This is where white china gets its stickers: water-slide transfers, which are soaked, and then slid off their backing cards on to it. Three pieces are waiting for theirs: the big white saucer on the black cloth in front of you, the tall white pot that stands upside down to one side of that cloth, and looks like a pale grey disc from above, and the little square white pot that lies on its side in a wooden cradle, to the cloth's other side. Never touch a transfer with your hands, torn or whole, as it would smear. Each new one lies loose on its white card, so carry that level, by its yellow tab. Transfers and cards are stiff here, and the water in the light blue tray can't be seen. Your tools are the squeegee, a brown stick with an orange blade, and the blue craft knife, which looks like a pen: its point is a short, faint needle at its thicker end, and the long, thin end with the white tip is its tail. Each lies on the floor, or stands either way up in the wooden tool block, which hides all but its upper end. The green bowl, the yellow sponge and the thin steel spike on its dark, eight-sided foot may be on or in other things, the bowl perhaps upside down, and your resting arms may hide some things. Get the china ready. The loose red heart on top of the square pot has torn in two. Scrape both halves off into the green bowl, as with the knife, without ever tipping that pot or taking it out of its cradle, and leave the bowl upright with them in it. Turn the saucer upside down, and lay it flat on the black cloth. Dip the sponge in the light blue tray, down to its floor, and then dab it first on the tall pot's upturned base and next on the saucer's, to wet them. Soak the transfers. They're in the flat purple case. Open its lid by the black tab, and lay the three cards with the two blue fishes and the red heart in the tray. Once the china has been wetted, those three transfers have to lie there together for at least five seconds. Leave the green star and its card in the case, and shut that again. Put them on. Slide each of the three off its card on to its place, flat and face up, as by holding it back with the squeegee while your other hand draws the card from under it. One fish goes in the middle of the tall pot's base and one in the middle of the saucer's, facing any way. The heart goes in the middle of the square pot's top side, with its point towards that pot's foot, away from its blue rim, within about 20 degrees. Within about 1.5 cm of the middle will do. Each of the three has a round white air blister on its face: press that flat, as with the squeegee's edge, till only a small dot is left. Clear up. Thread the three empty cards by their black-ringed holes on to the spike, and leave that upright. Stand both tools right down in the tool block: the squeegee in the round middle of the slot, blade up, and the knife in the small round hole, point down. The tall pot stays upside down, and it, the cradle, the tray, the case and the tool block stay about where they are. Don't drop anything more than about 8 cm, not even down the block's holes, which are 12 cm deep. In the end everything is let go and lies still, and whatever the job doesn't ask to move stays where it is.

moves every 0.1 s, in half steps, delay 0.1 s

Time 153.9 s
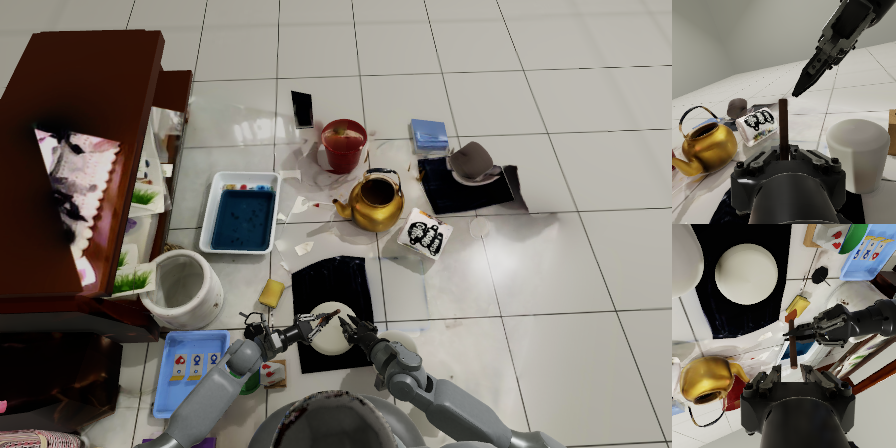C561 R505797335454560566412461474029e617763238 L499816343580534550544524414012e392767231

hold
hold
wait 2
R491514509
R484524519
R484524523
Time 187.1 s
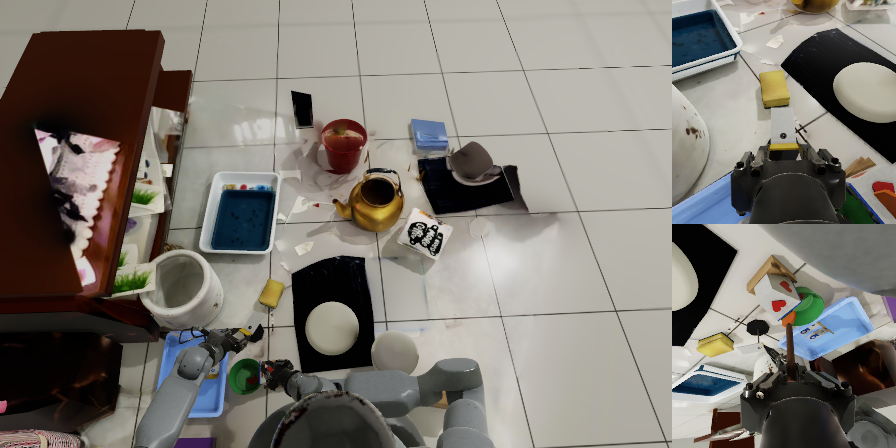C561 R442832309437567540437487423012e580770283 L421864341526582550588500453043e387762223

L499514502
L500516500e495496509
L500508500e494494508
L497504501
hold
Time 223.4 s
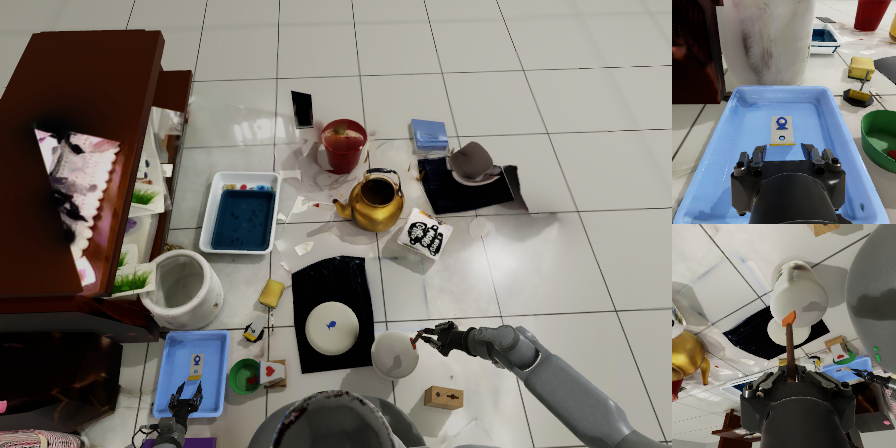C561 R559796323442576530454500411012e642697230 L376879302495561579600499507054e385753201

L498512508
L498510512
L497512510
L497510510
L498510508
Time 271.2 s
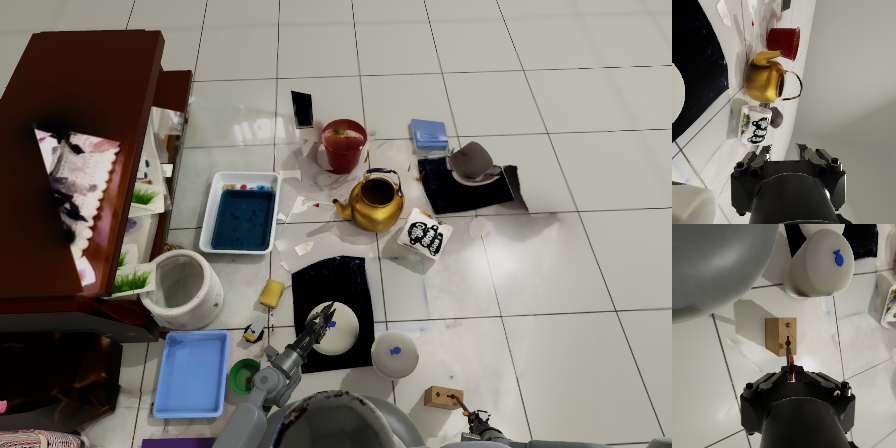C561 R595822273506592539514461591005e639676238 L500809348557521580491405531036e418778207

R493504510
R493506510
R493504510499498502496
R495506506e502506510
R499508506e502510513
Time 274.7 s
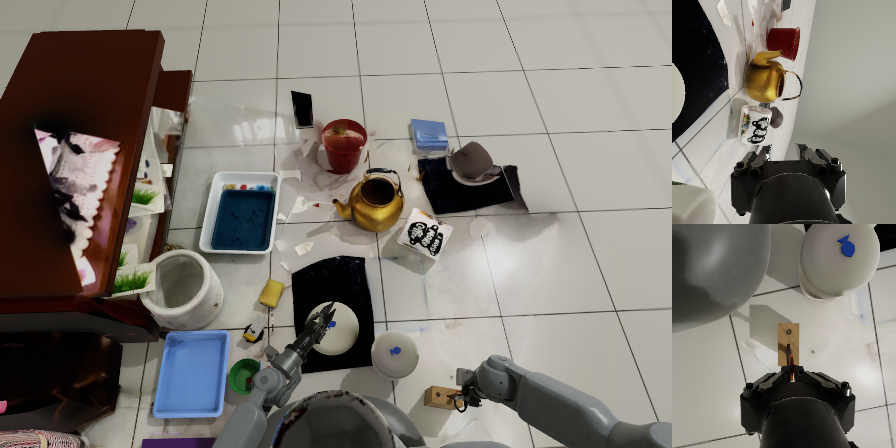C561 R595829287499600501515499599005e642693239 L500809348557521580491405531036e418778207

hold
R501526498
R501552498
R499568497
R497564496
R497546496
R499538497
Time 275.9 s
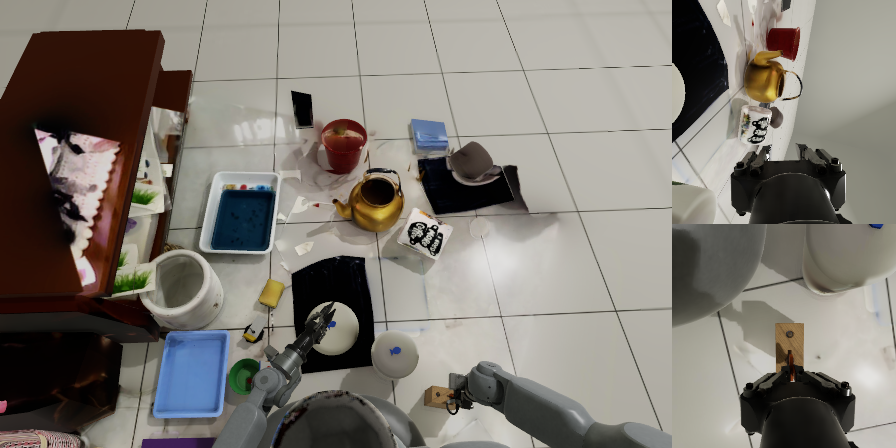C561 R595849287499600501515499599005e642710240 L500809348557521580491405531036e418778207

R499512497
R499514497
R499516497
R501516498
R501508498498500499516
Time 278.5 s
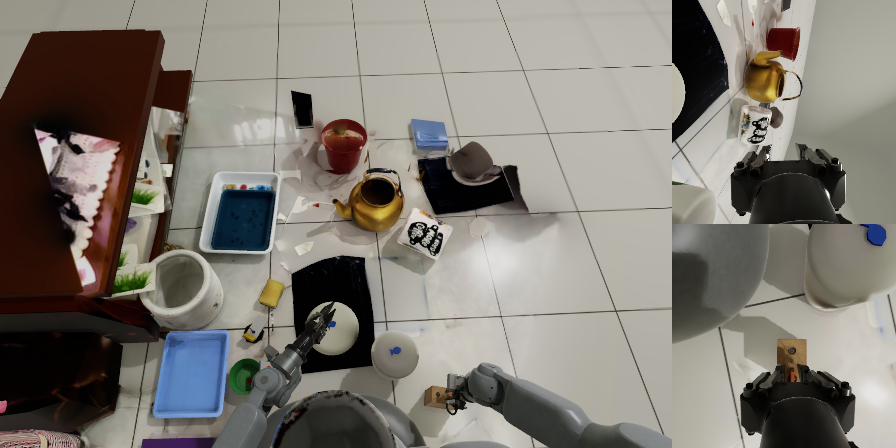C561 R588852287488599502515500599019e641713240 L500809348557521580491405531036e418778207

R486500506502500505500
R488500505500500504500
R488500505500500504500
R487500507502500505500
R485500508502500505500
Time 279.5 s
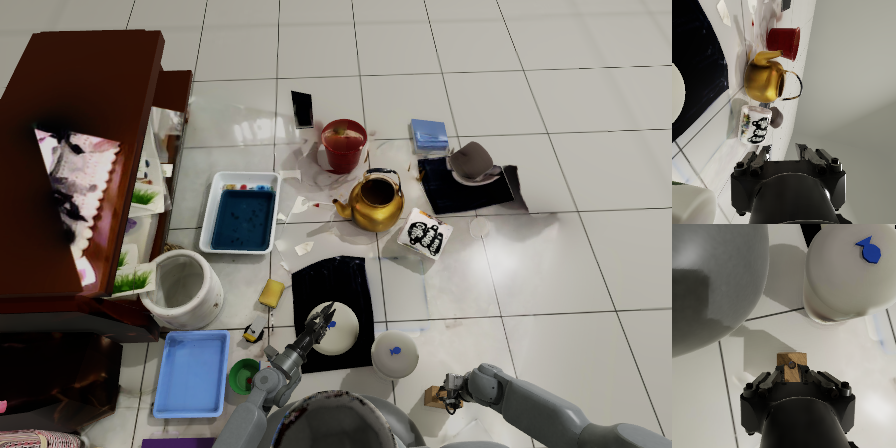C561 R582853289480598503515500599019e641715240 L500809348557521580491405531036e418778207

R499508502
R498508499
R498508499
R500500500
hold
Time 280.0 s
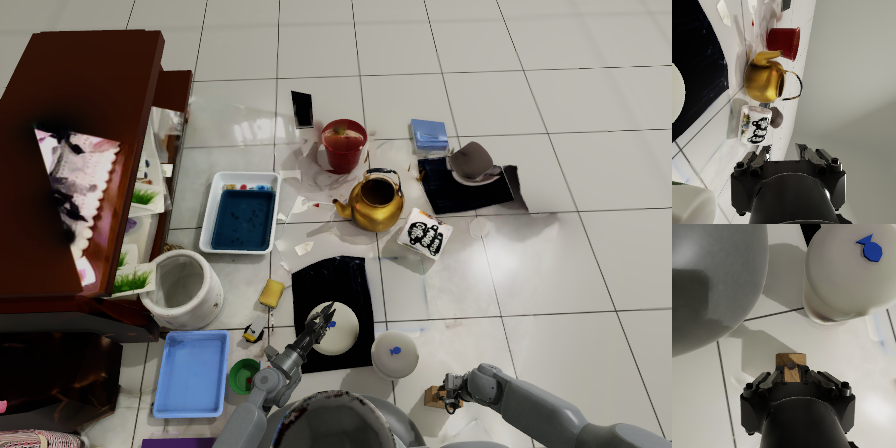C561 R583854289480598503515500599019e641716240 L500809348557521580491405531036e418778207

R500498500
hold
R500500500500500500480
R498502499500500500480
R498502499500500500489
R498504499500500500494
R498504499500500500494
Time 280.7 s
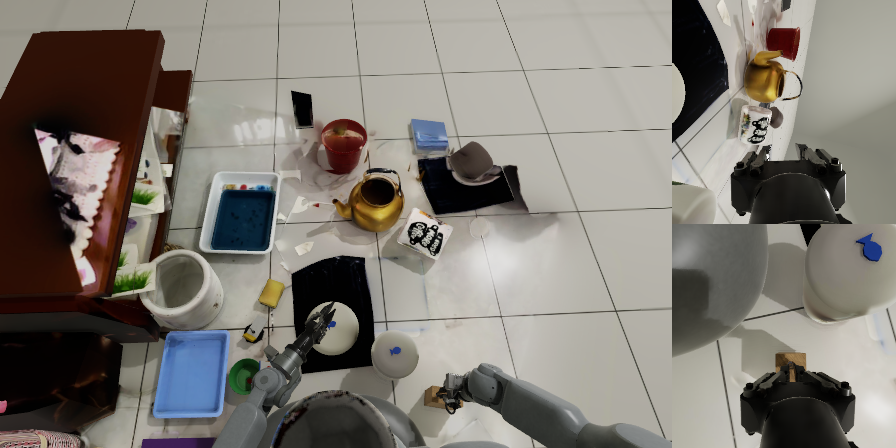C561 R583854289480598503515500599007e641713240 L500809348557521580491405531036e418778207

R498502499500500500494
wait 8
R498476499
R498448499
R499424502
R501418503
R501416503
R501416503
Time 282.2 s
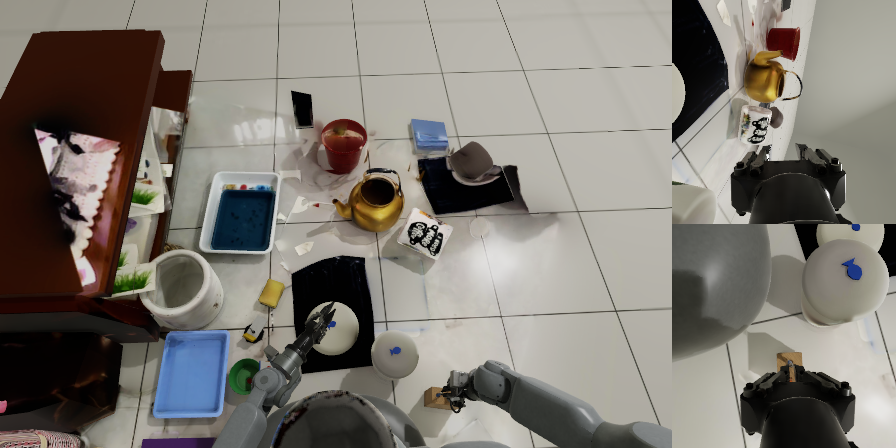C561 R582838288480598502516501599007e642700240 L500809348557521580491405531036e418778207

R502416505
R502416505
R503420504
R503424504
R503456504e487446502
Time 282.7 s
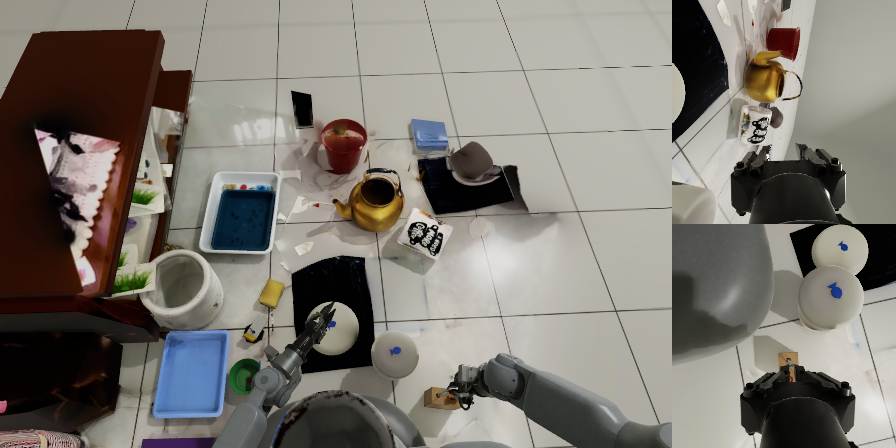C561 R582818288480598502516501599007e640682239 L500809348557521580491405531036e418778207

R502484505e494476508
hold
hold
hold
hold
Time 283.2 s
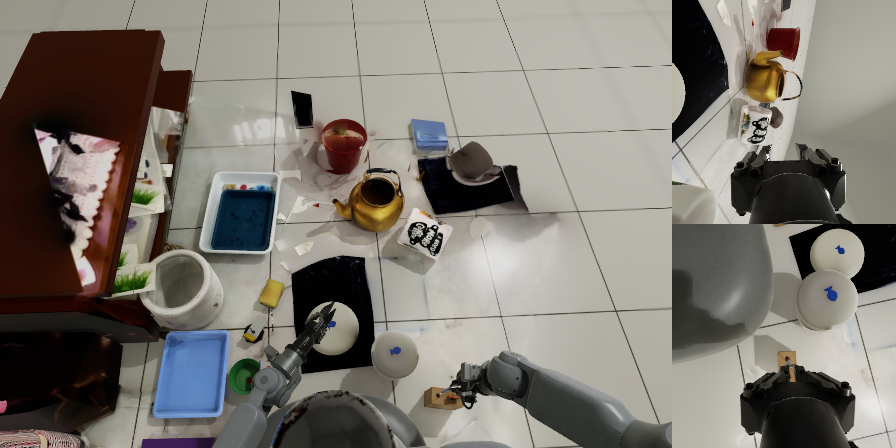C561 R583816289480598503515500599007e638675238 L500809348557521580491405531036e417778207

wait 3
R486476511507496504493 L514494489494508499500
R471452521516492508493 L527488478488514498500
R480462517512494506493 L523480487493510496500
R481464515512494506493 L525478486493510496500
R467454528518492509493 L533484476487514495500
R463448528520490510493 L537474476487516495500
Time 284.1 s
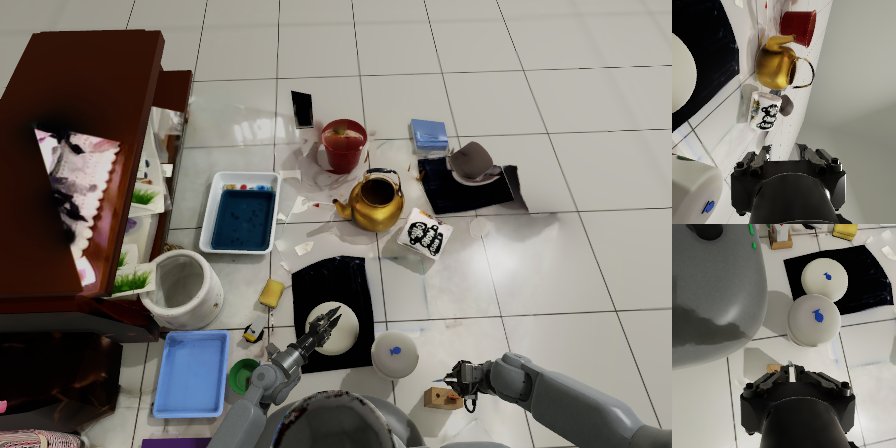C561 R575805295472595515509488599007e636668236 L506807342566528570492410543036e415778209

R458456532523490512493 L539474473487520495500
R456462536525488513493 L545472469485522494500
R465474524518492509493 L532480478488516496500
R463486528521492511493 L531478480490514497500
R448490539527486517493 L533482476488514498500
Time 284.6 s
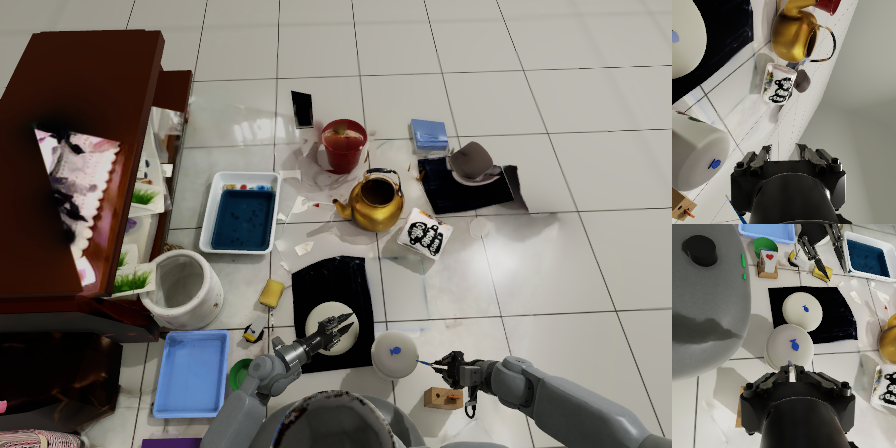C561 R565796304460586531502467595007e634665233 L515803335577534554497417556036e413778214

R464496522515492510493 L523482487493510496500
R466498525517492511493 L508490497
R450496539526488516493
R466504523515494510493
R463504524517492511493
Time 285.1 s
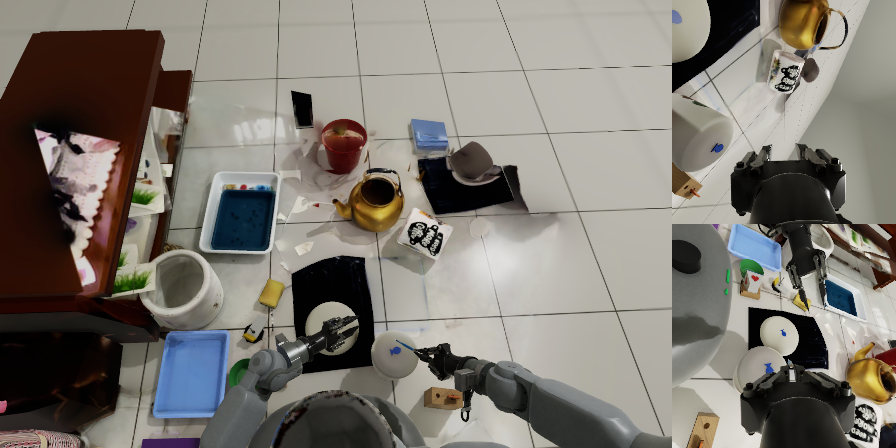C561 R554795311448575541498451587007e638674235 L518801334580534550498419559036e413779217

R449502537526488516493
R463506524516492513493
R463508524517492511493
R454506537525488513493
R463508524514492512493
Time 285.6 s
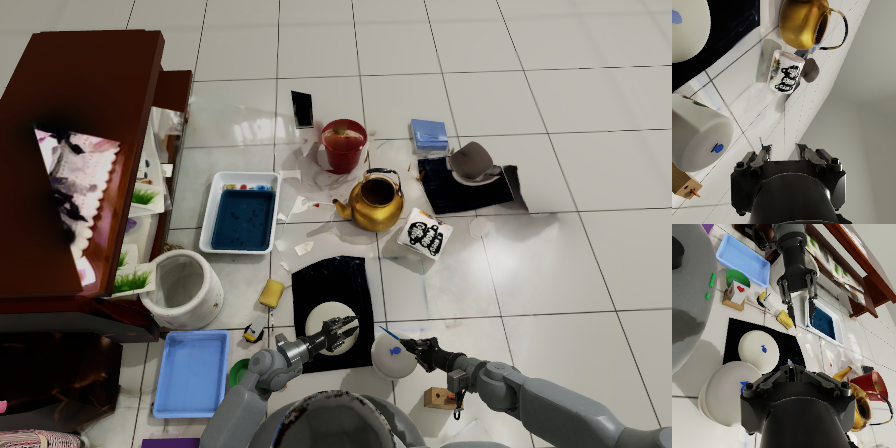C561 R543795320436559549496433575007e641687238 L518801334580534550498419559036e413779217

R470510523512494511493
R468508526518492509493
R467510524515494510493
R473508517511496508493
R479508514510496507493
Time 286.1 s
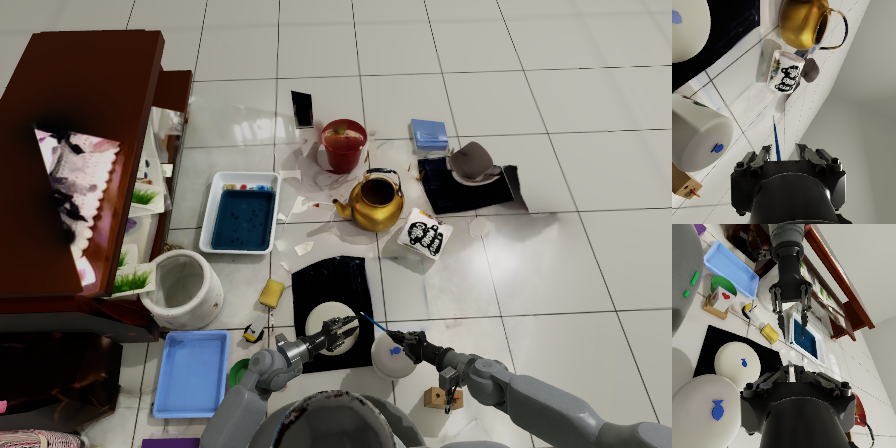C561 R536796325429548552497424565007e642702240 L518801334580534550498419559036e413779217

R483506511508496506493
R487506511506498505493
R486504509505498503493
R487506507505496503493
R488504510507496504493
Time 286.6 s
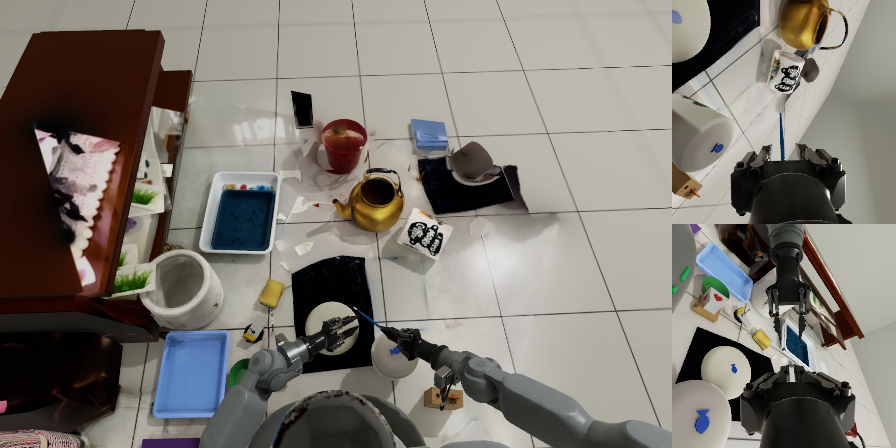C561 R532797328426542552498420561007e642709241 L518801334580534550498419559036e413779217

R492504511505498503493
R493502505
hold
hold
hold
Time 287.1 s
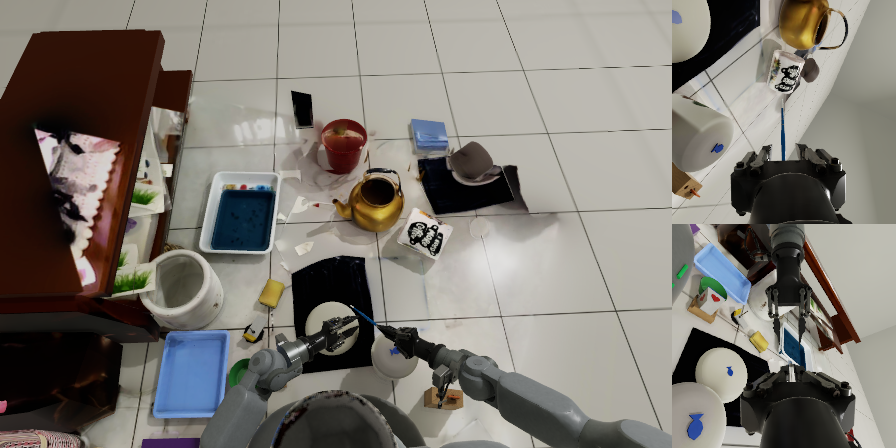C561 R531797329425539553499419559007e641712241 L518801334580534550498419559036e414779218

L514508507
L526512516
L530510516
L518506509
L514506507
L514506507
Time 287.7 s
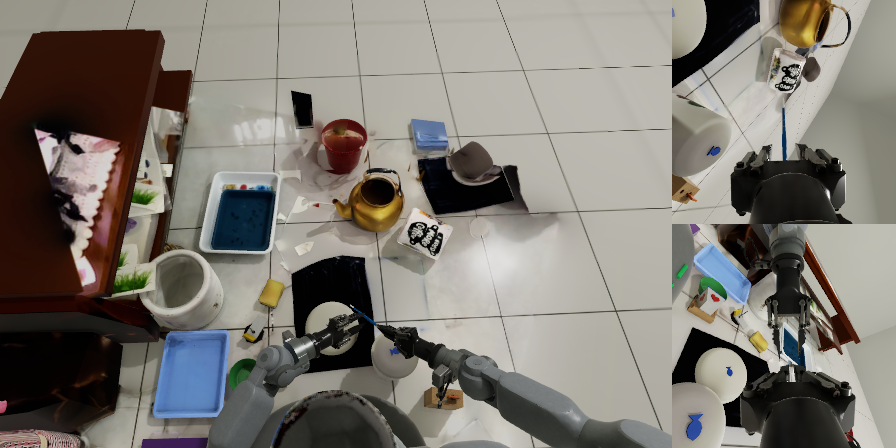C561 R531797329425539553499419559007e641712241 L523803337580534549499419559036e417781220

L516506508
L514506507
L514504507
L514504507
L512504506
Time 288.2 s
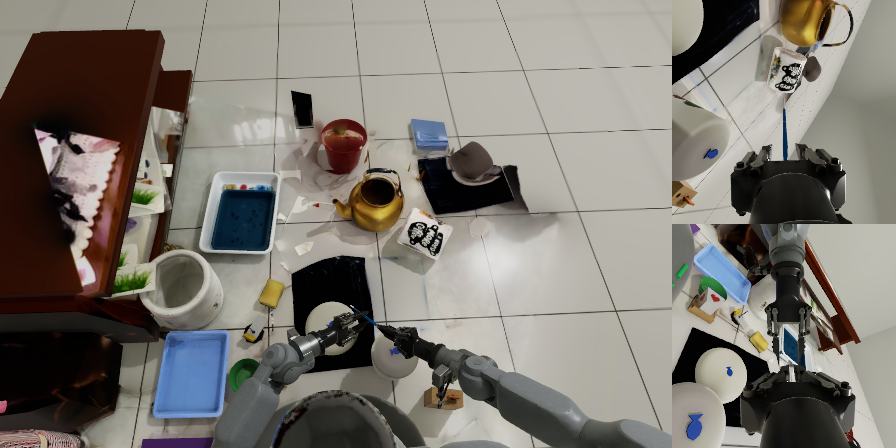C561 R531797329425539553499419559007e641712241 L526804339580534549499419559036e419782222

L507502504502498501464
L504500502502498501464
L503498499500500500476e494498503
L504498497500500500494e493498505
L504498497500500500494
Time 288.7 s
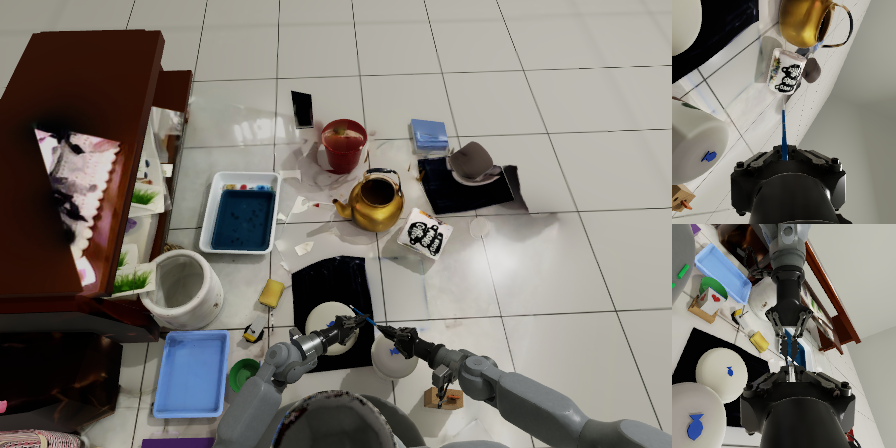C561 R531798329425540552498419559007e641712241 L527805339579535550498419558006e420782223

L504498497500502500494
L502498496
L502498496
L504498497
L504498497
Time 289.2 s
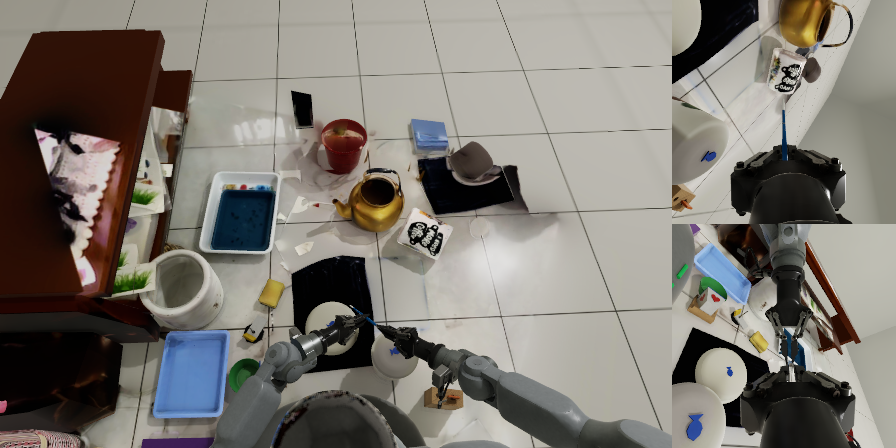C561 R531797329425539552498419559007e641712241 L527805339579535550499419558006e419782224

L504498497
L502498496
L502498496
L504500497
L504500497
L502498496
L502498496
L504500497
L504500497
L502498496
L502498496
L504498497
L504498497
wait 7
R502500501500500500524
R502500501500500500524
R500500500502500501518
R499500497500500500505 L493502505
R497502496 L493502505
R497500496 L495504504
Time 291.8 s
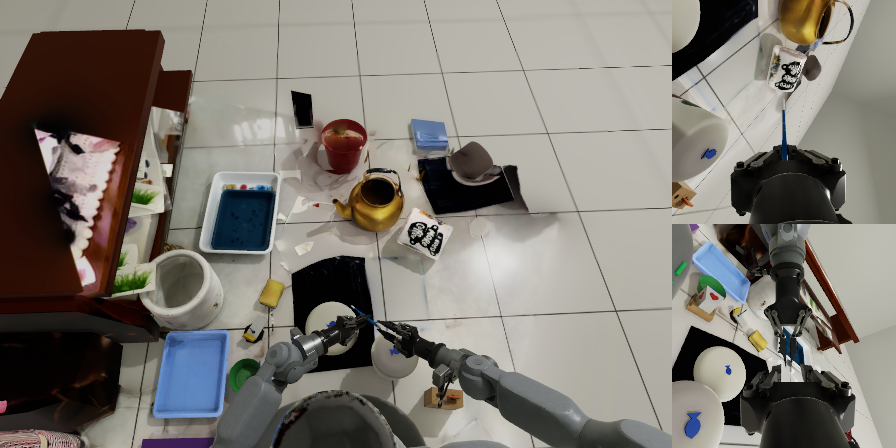C561 R531797329425540553498419558029e641711241 L528804339580534549499419558007e419782224

R497500496 L496504503
R521486482 L496504503
R543474468 L496504503
R537488472 L496504503
R519492512504490484500 L496504503
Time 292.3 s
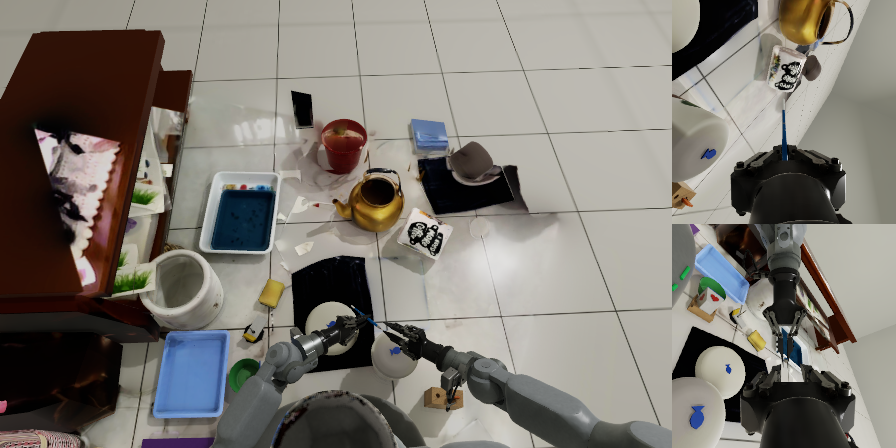C561 R537794327425539553498418558029e642705240 L528804339580534549499419558007e419782224

R507486547507484474500 L496504503
R506478546508490484500 L496502503
R494484542508490484500 L497500501509502505494
R487494547508484475500 L498500499517506511494
R483480559514482473500 L502500496532516521494e467490519
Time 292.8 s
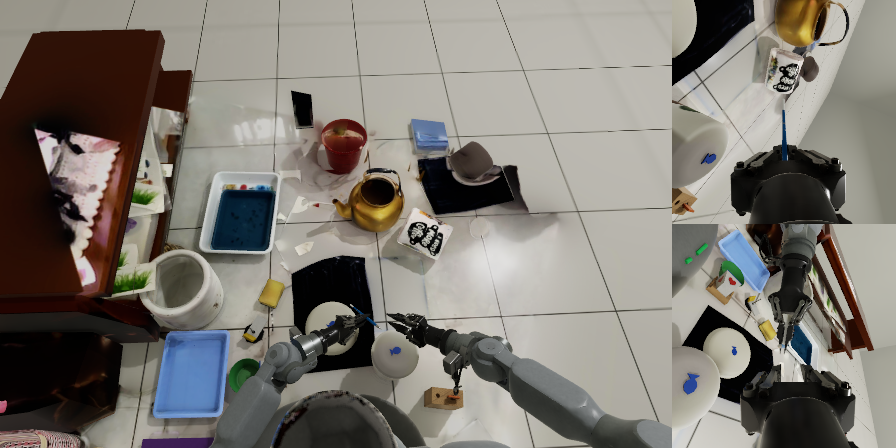C561 R538792338429554546470419550029e642708242 L527805339579535550506414550007e416781226

R483482545513482471500 L503494499547520527494e461486527
R481484533513484471500 L503496499560526536494
R478482525512482472500 L505502494567532544494
R478484516509480473500 L504500497573534547494
R478482516512482472500 L504500497576534549494
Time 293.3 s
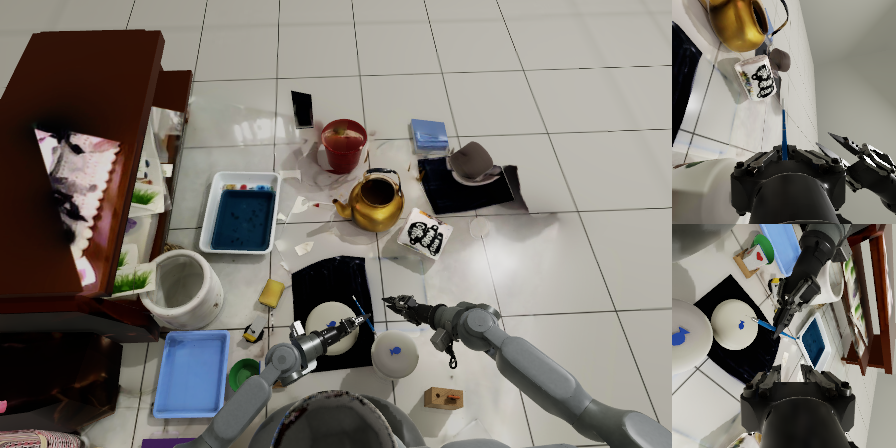C561 R536790345439568542444426538029e640718248 L527805340579534551543410494007e407777233

R478484511510482472500 L505502496578536550494
R477486506509480473500 L505500496576536549494
R478484502512480472500 L502500496573534547494
R478488495510480472500e479544536 L503500495571532546494
R476490481509480471500e478540534 L503500495561526539494e481480528
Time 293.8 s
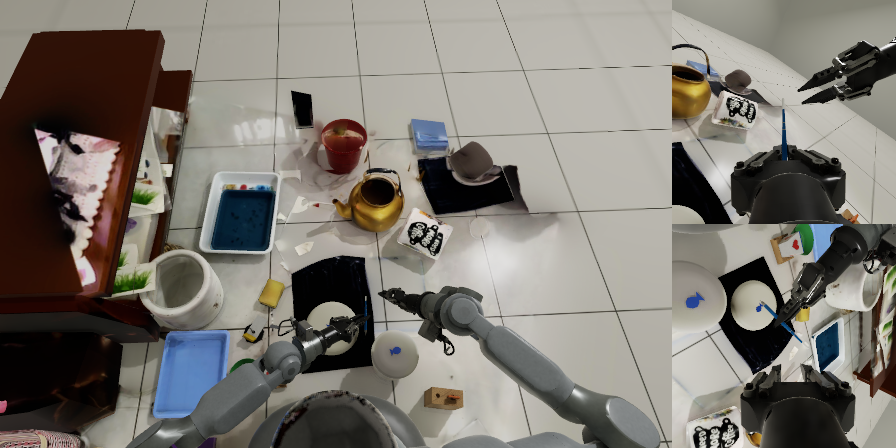C561 R534787347454579540420444521029e636726256 L526805340579534551561466429007e396769245

R476484476510482472500 L505498494551524531494e487486520
R478486468510482476500 L505498496532516521494
R481492463507484481500 L502498501517508511494
R488496467505486482500 L504498497512506506494
R489498478504490488500 L502498496509504505494
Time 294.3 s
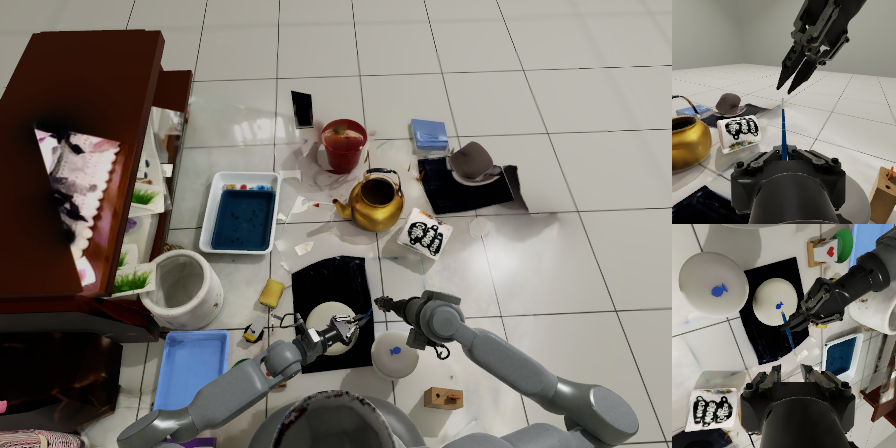C561 R531784341467585541408461506029e633731262 L527805339579534550554498416007e393766249

R490500481502492492500
R494502481502494492500
R492498480502494492500 L502496501
R492500480502494492500 L502496501
R491498482503494495500 L502496501
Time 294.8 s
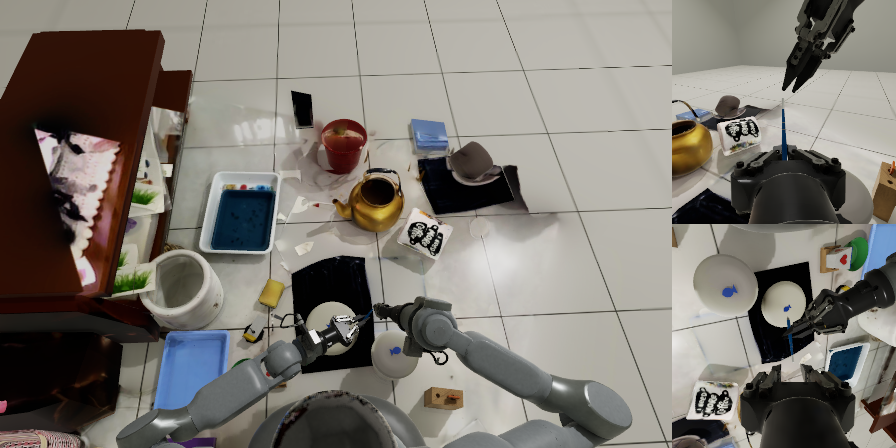C561 R530783338472586542405468501029e631732265 L527805339579534550554500416007e393766250

R493500483500494496500
R497502489
R496502495e502492505
R496502495e503490504
R500504496
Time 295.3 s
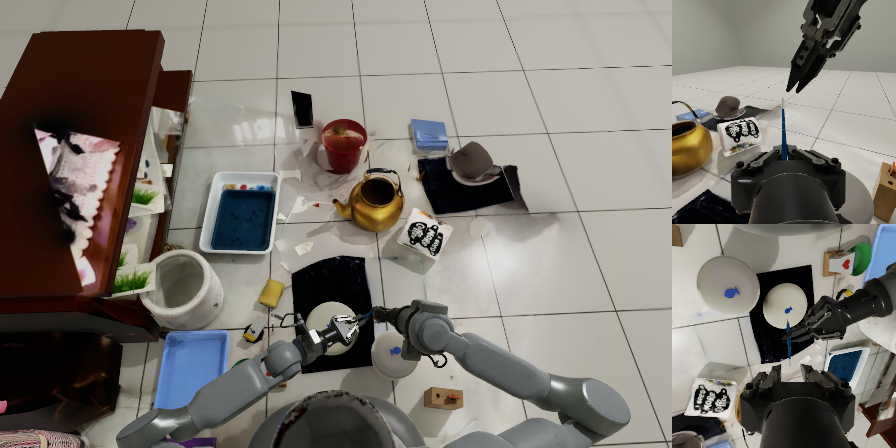C561 R530783337472587542405470499029e631732266 L527805339579534550554500416007e393766250

R500504496
R500504496
R498504495
R498504495
R497504496
R499504497
R499502497
R499502497
R499502497
R499504497
R499504497
R499502497
R499502497
R499502497
R499502497
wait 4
R495516506
R491530513
R488534510
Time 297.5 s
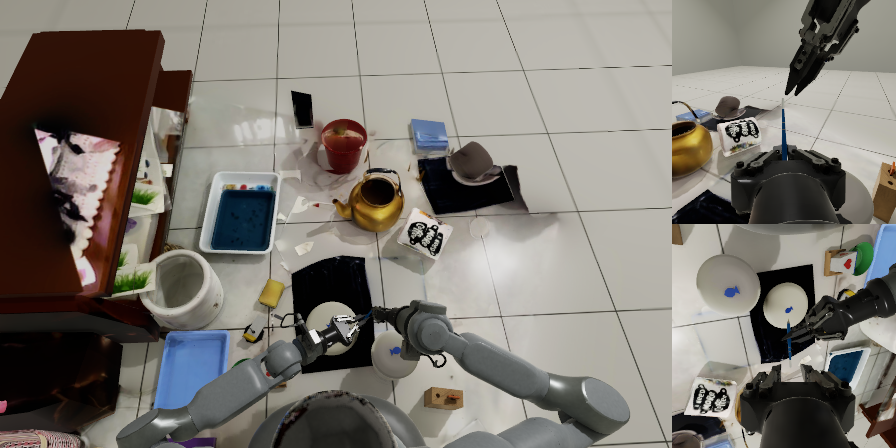C561 R529786338472587542405470499029e631732267 L527805339579534550554500416007e393766250

R493520505
R494516503
R495516506
R495518506
R495516506e498498508
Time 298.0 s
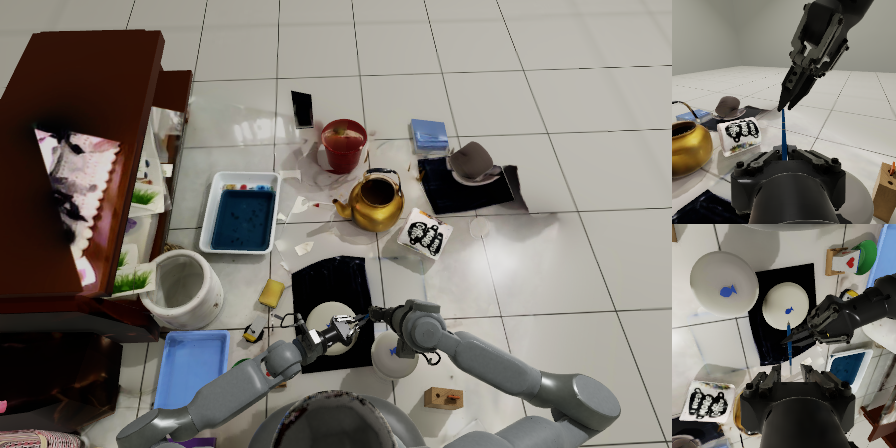C561 R527790339472587542405470499029e629735268 L527805339579534550554500416007e393766250

R495516504e498496508
R496514507
R496512507
R497506505502502501470
R499504502502502501470
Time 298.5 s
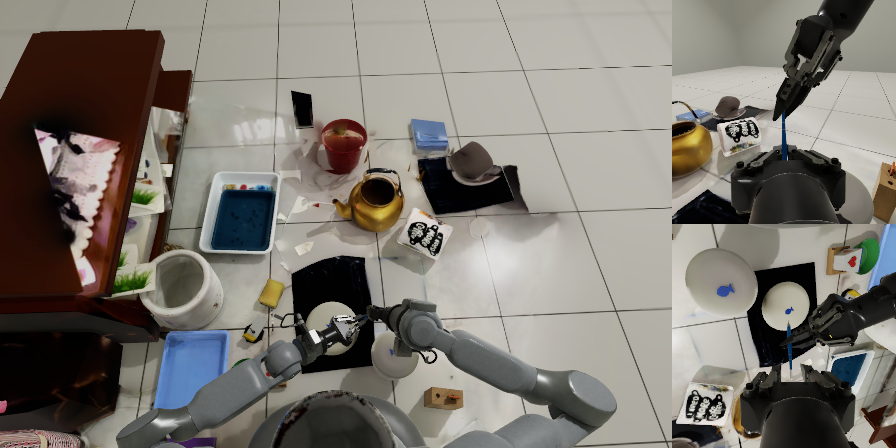C561 R526793341473586542405470499018e628735269 L527805339579534550554500416007e393766250

R499504497500500500482
R499502497500500500491
R499502497500500500491
R499502497498500499491
hold
hold
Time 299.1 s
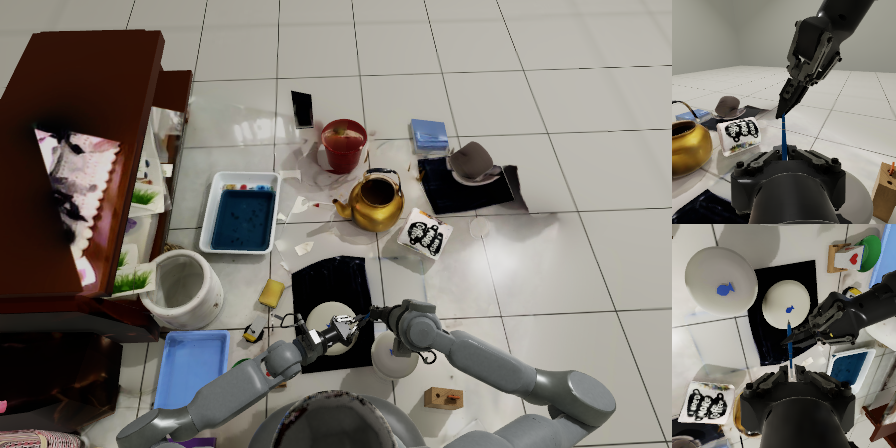C561 R526793341473587542404471499010e628736269 L527805339579534550553500415006e393766250

hold
hold
L500500500500500500530
L500500500500500500530
L500500500500500500524
L500500500500500500507
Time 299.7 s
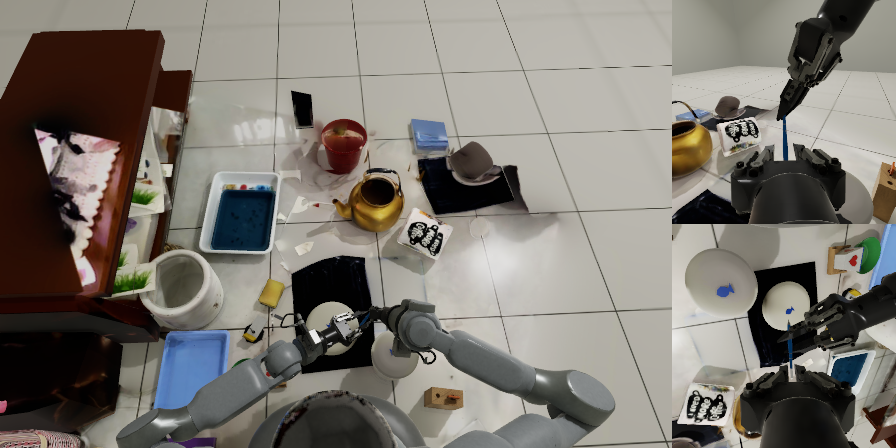C561 R526793340473587542404471499010e628736269 L527805339579534550553500416034e392765249

hold
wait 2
L476490485
L453480469
R525494486497502496491 L442478463
R551490470494502495491 L450476463
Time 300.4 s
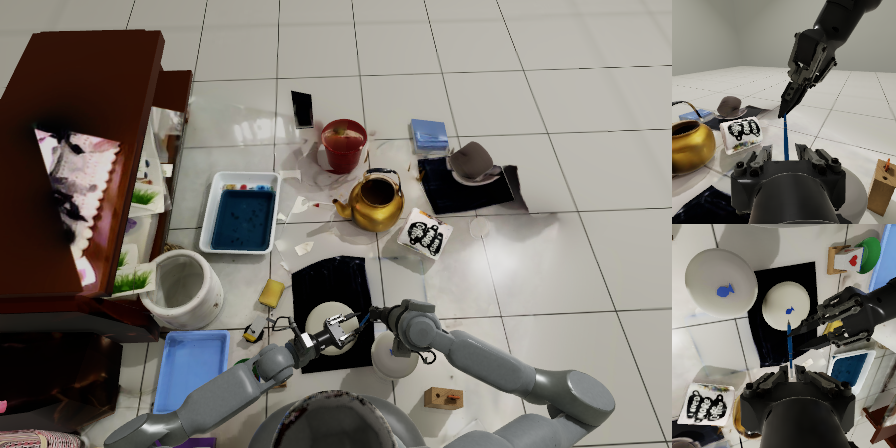C561 R528793339474587541404471500010e629734268 L519802335579534551554500416035e387761246

R546490477497502494491 L466484475
R549492476497504494491 L489494487
R555492463495504493491 L500498496
R567490463494504490491
R542492475495502493491 L499504497
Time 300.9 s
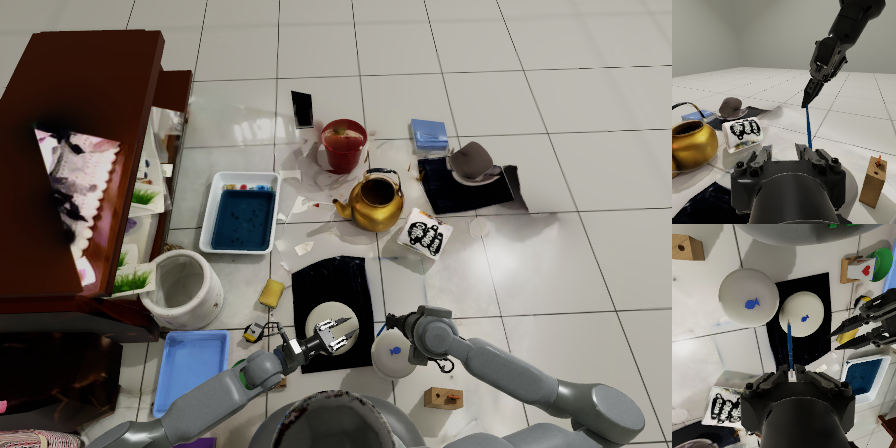C561 R541791331480591537403477504010e635725260 L515799332579534550553500415035e382756243

R546494477497502494491 L498504499
R555496468495502493491 L498502499
R568498461492504489491
R543498473495504493491
R545500474497504494491
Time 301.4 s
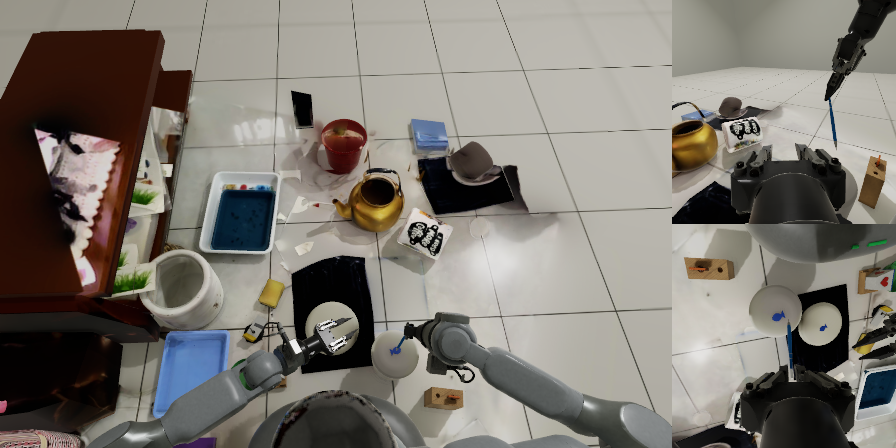C561 R553790324487594533402484507010e640714250 L515800332579534550553500415035e382756243

R554506465495504493491
R569508459492504489491
R544504471494502495491
R542514472494502495491
R552528466493504492491
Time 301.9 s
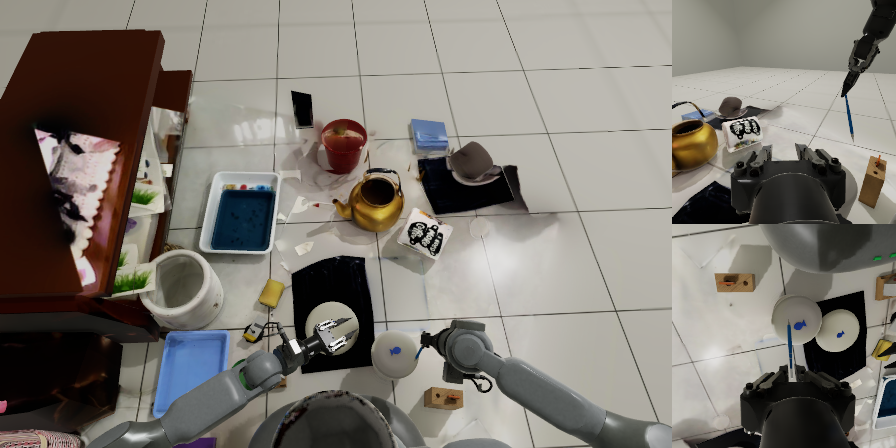C561 R565792317492595529401489510010e642703242 L515800331579534550553500416035e382756243

R561534460491504491491
R540520471494502495491
R537532476497502494491
R535550476497502494491
R542562468492504494491
